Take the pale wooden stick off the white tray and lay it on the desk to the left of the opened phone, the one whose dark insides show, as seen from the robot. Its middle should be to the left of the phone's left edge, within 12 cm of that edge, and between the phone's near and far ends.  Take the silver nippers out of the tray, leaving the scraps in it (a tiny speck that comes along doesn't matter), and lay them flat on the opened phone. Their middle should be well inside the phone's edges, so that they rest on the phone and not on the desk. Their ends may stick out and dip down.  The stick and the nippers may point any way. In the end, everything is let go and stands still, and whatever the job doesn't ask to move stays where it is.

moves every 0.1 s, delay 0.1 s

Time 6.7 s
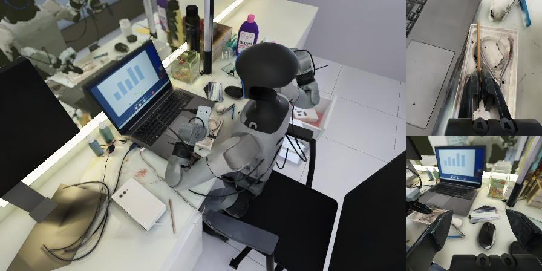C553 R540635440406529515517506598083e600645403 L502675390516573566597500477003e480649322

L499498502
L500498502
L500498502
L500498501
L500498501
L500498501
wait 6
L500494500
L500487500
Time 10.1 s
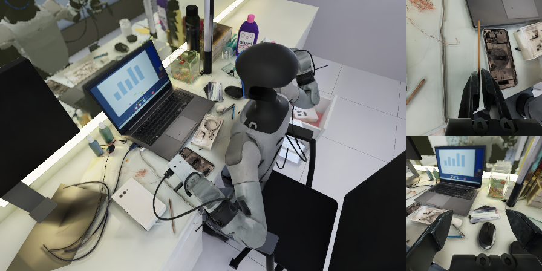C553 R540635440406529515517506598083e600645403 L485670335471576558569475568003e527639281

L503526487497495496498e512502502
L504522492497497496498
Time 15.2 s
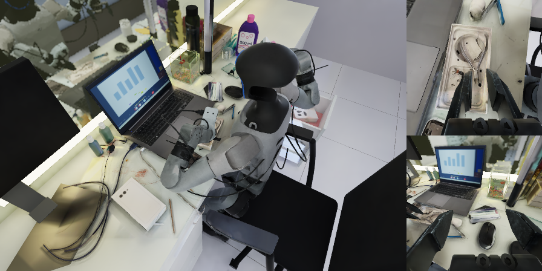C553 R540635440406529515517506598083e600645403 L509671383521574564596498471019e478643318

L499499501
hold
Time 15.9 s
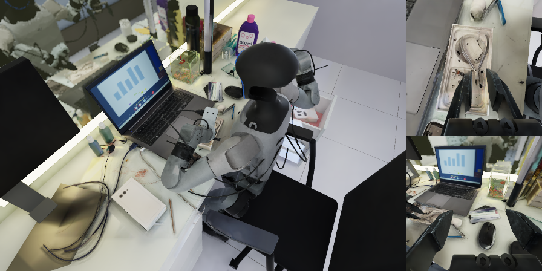C553 R540635440406529515517506598083e600645403 L509672384521573565596498472019e479645318

L498510500
L499509499
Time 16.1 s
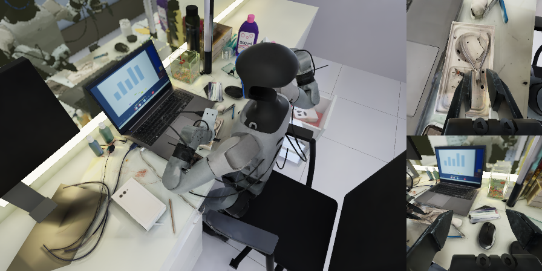C553 R540635440406529515517506598083e600645403 L508673384521573565596498472019e479646318

L500507499
L500506500
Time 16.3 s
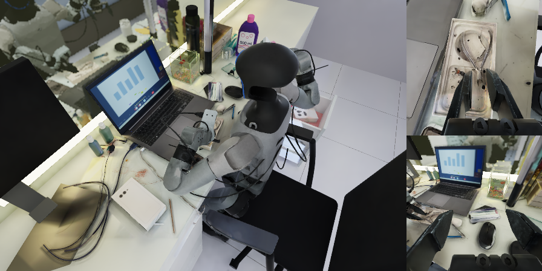C553 R540635440406529515517506598083e600645403 L508675384520573565596498472019e480647318

L501504500
L502503499
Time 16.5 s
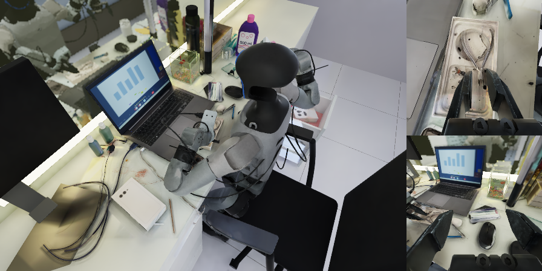C553 R540635440406529515517506598083e600645403 L508675384520573565596499472019e480647317

L502502499
L502502499
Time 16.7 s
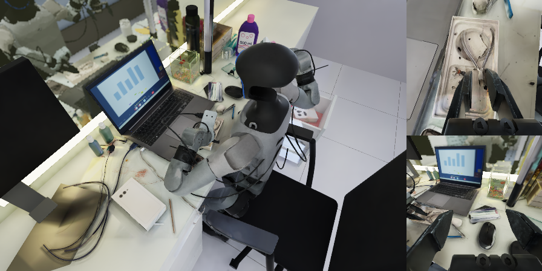C553 R540635440406529515517506598083e600645403 L508676384520573565596499472019e480647317

L502502499
L501501499
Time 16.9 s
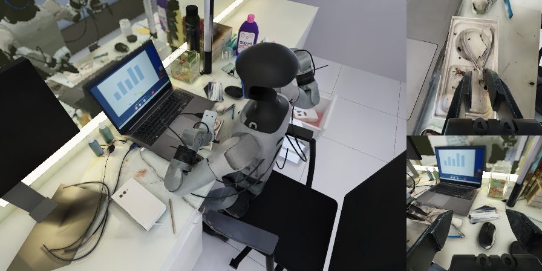C553 R540635440406529515517506598083e600645403 L508676384520573565596499472019e480647317

L502501499
L502501499
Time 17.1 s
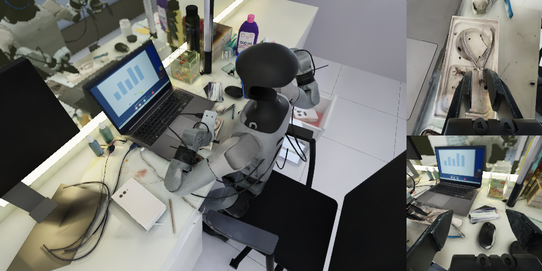C553 R540635440406529515517506598083e600645403 L508676384520573565596499472019e480648317

hold
hold
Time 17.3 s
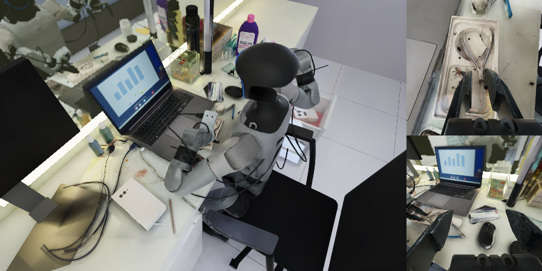C553 R540635440406529515517506598083e600645403 L508676384520573565596499472019e480648317

hold
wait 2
L499499500500500500482
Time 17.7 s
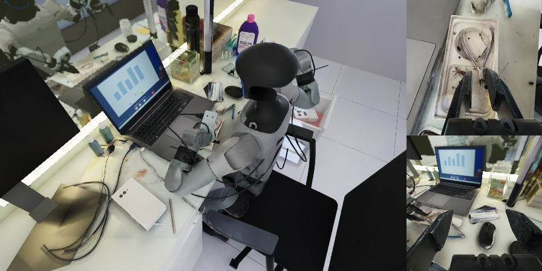C553 R540635440406529515517506598083e600645403 L508676384520573565596498472019e480648317

L499498500500500500482
L499498500500500500492
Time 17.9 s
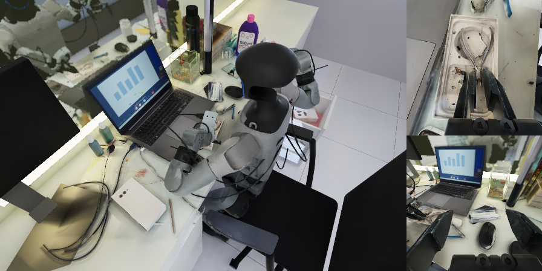C553 R540635440406529515517506598083e600645403 L508676384520574565596498472008e480648317

L499498501
L499498501
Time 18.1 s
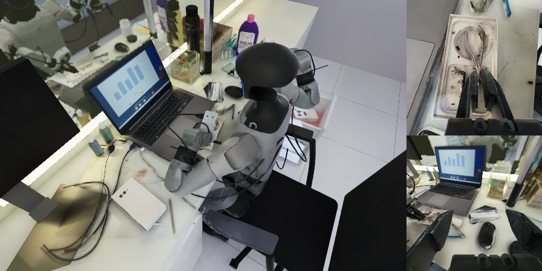C553 R540635440406529515517506598083e600645403 L509676384521574564596498471006e480648317

L499498501
L498498501
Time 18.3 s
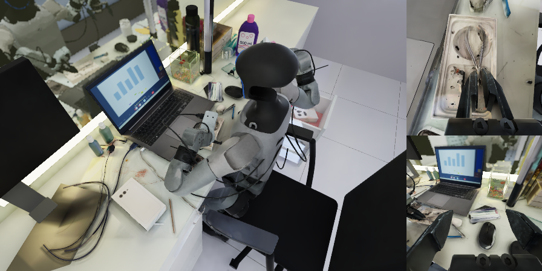C553 R540635440406529515517506598083e600645403 L509676384521574564596498471006e480648318

L498498501
L498498501
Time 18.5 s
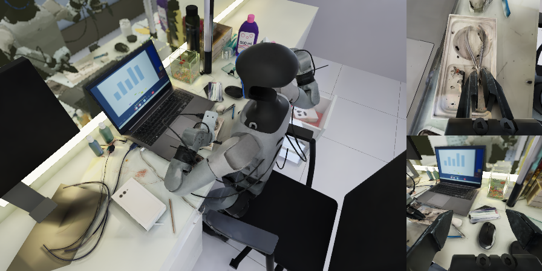C553 R540635440406529515517506598083e600645403 L509676384521574564596498471006e480648318

L498498501
hold
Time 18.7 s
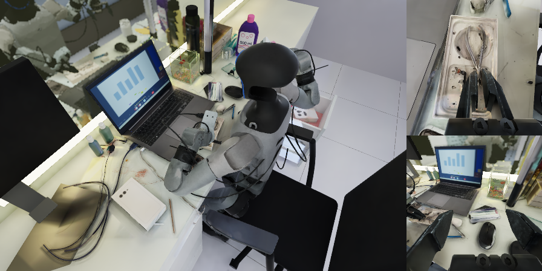C553 R540635440406529515517506598083e600645403 L508676384521574564596498471006e480647318

hold
hold
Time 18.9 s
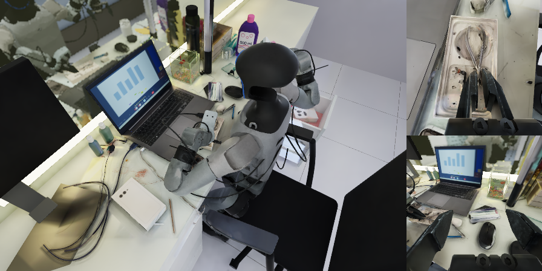C553 R540635440406529515517506598083e600645403 L508676384521574564596498471006e480647318

L500493499501500499496
L500486499502500499496
L490479492503496498496
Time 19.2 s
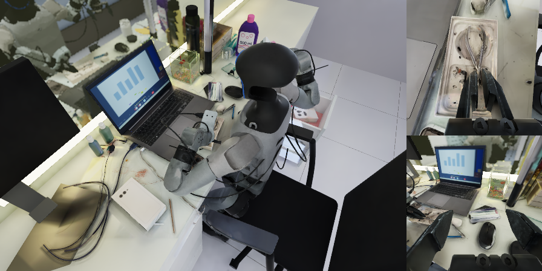C553 R540635440406529515517506598083e600645403 L508674384521573565596498472006e480646317

L481477485504493496496
L469483474503488496496
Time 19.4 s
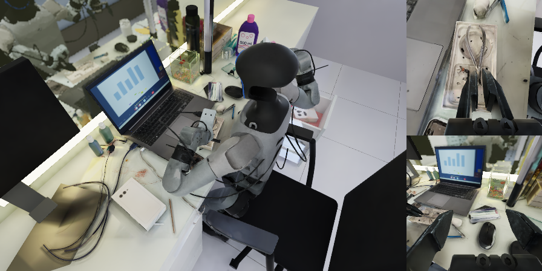C553 R540635440406529515517506598083e600645403 L505671382519572566597498475006e480644314

L466488469504488496496
L467492468503490500496
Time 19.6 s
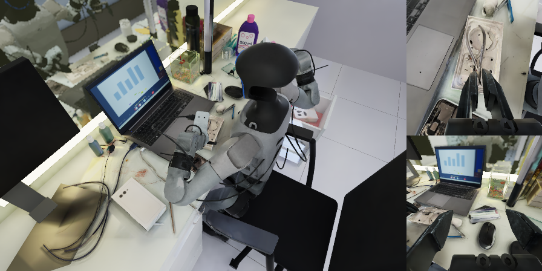C553 R540635440406529515517506598083e600645403 L501669376518572567598492482006e483640305

L473491471503494503496
L481491476503498505496
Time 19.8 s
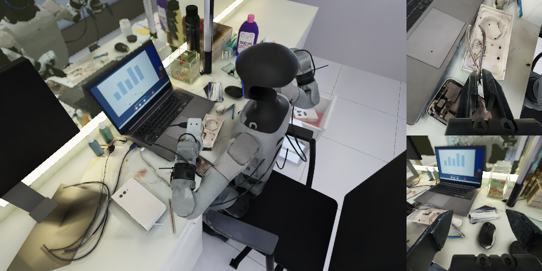C553 R540635440406529515517506598083e600645403 L496670370515572568599490489006e489636296

L485493478502500505496
L487494475502502507496
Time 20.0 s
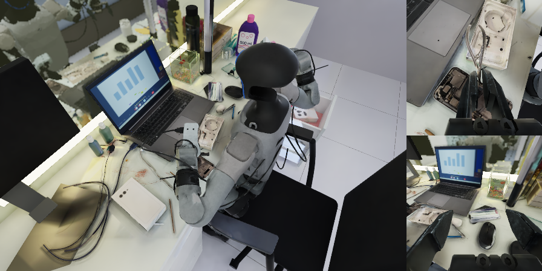C553 R540635440406529515517506598083e600645403 L494669365514572568599489491006e494633290

L488496470500502507496
L489499464499503509496
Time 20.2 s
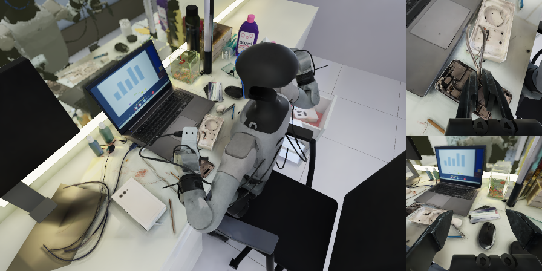C553 R540635440406529515517506598083e600645403 L493670360514572568599489491006e499633287

L491500462498505510496
L493511468497505509496
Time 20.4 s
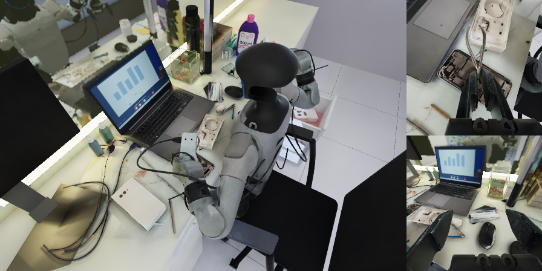C553 R540635440406529515517506598083e600645403 L492670354514572568599492489006e506634284

L494519478497504508496
L497520488498502504496
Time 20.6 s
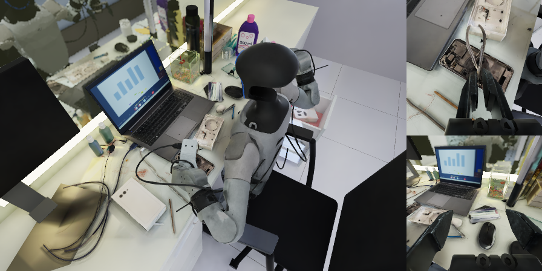C553 R540635440406529515517506598083e600645403 L491671349511573567599497487006e512635282

L501519493
L502512497e500495499
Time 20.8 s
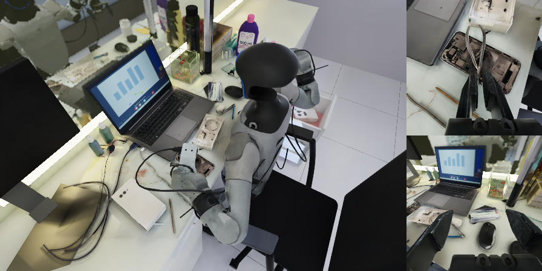C553 R540635440406529515517506598083e600645403 L490675347510574567599500486006e514636281

L503508498e499494499
L503505498
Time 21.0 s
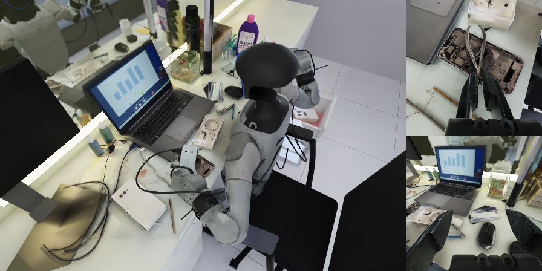C553 R540635440406529515517506598083e600645403 L490676347510574566599500485006e513636281

L504503499
L504503498
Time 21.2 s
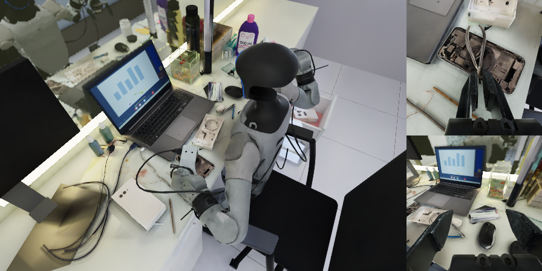C553 R540635440406529515517506598083e600645403 L490676347510574566599500485006e513635281

L504503498
L503502498
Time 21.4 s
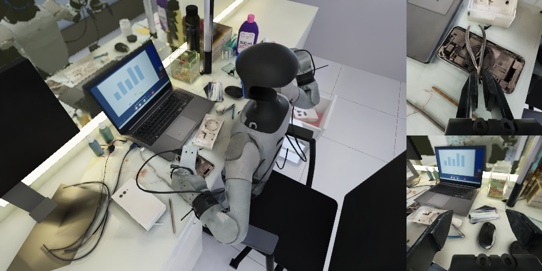C553 R540635440406529515517506598083e600645403 L490676346510574566599499485006e513635281

L502501499
hold
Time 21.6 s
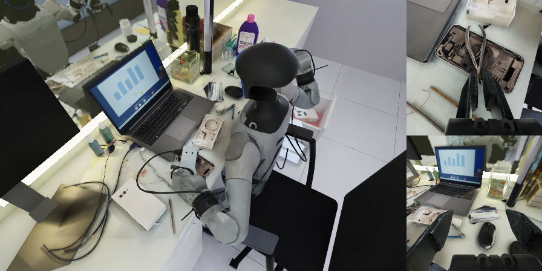C553 R540635440406529515517506598083e600645403 L491677346511574566599499485006e514635281

hold
hold
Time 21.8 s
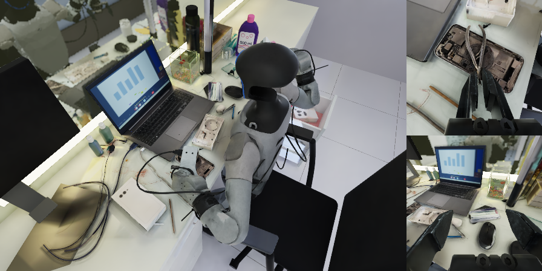C553 R540635440406529515517506598083e600645403 L491677346511575566599498485006e514635281

L500500500500500500516
L500499500500500500516
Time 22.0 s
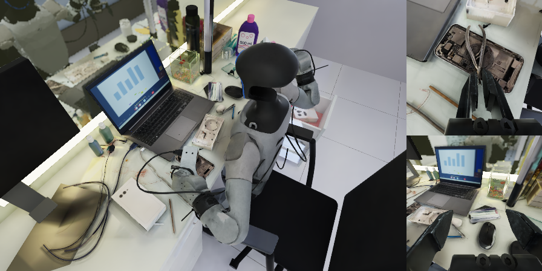C553 R540635440406529515517506598083e600645403 L491677346511575566599498485008e514635281

L500499500500500500513
hold
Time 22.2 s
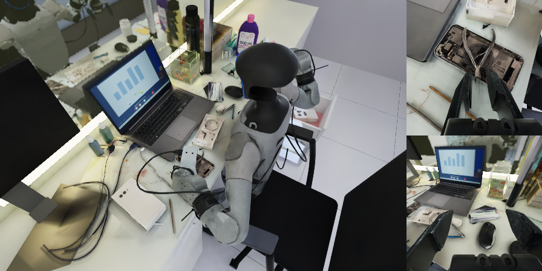C553 R540635440406529515517506598083e600645403 L491677346511574566599498485019e514635281

L499493500
L500487500
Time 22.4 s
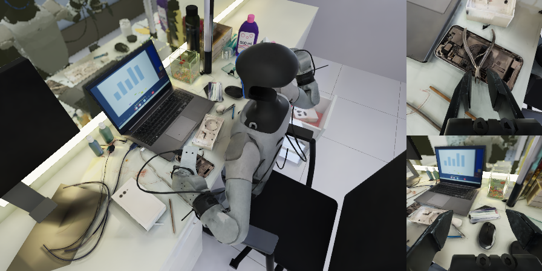C553 R540635440406529515517506598083e600645403 L491676346511574566599499486020e514635281

L499474498500500500510
L498465496502500499509e501488498
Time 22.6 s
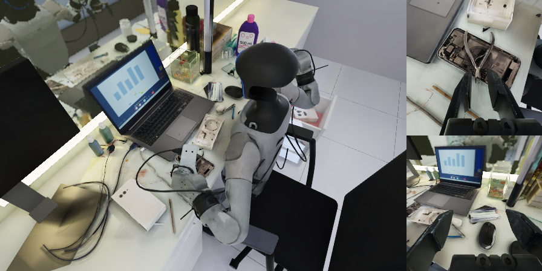C553 R540635440406529515517506598083e600645403 L491674346511574566599498486022e514634281

L495459494504500499520e502489498
L493458493505500498515
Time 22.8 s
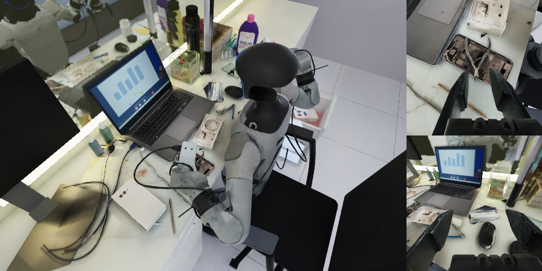C553 R540635440406529515517506598083e600645403 L491668345512574567599497485032e514632281

L492466493505499499515
L493476494504499499507
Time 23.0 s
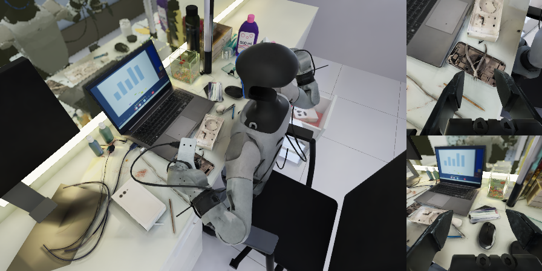C553 R540635440406529515517506598083e600645403 L490661344514572569599497484044e514631280

L495487496
L496494498
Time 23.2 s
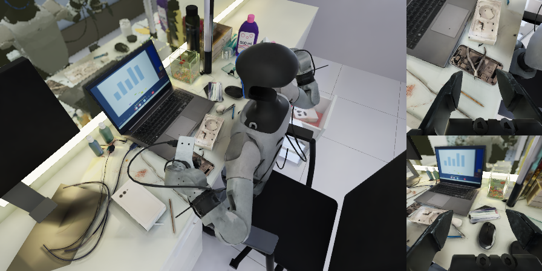C553 R540635440406529515517506598083e600645403 L490658344514570570599497484049e514631280

L497498499
L497499499
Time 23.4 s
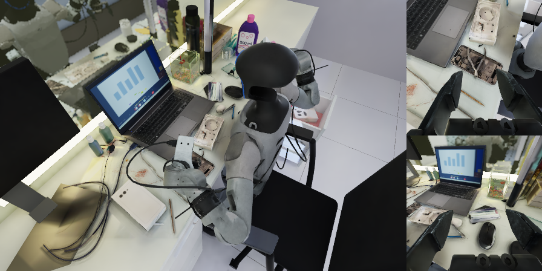C553 R540635440406529515517506598083e600645403 L490657343514570570599496483049e514630280

L497499499
L497499499
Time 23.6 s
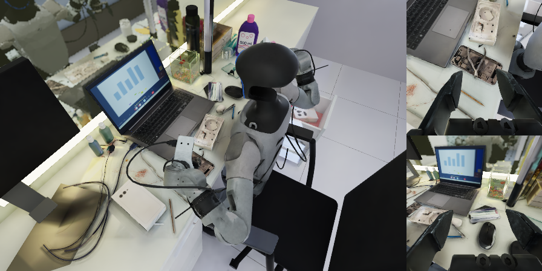C553 R540635440406529515517506598083e600645403 L490657343514570570599496484049e514630280

L498499500
hold
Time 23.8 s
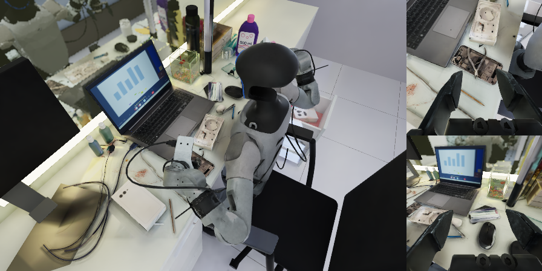C553 R540635440406529515517506598083e600645403 L489657343514570570599496484049e514631280

hold
hold
